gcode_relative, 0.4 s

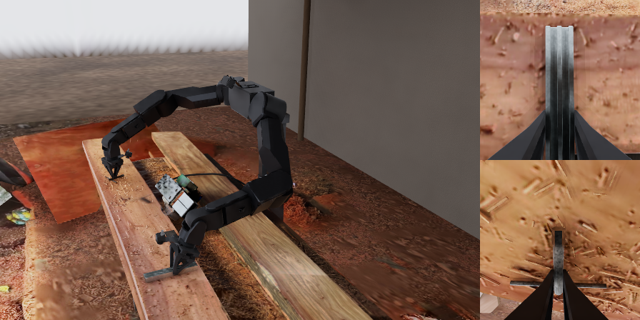R 693 -312 101, -1 -1 -100, -42 91 0, 9. L 590 563 104, 46 3 -89, 6 -100 1, 28. Base. Camera 810 1736 898, -33 -88 -34, -94 35 0

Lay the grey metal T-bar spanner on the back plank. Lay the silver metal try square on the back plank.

T1 G91 G1 X3.0 Y2.2 Z0.0 A-0.5 B-0.3 C0.7 S0.0
T2 G91 G1 X-0.5 Y0.3 Z-0.2 A0.0 B0.0 C0.0 S0.0
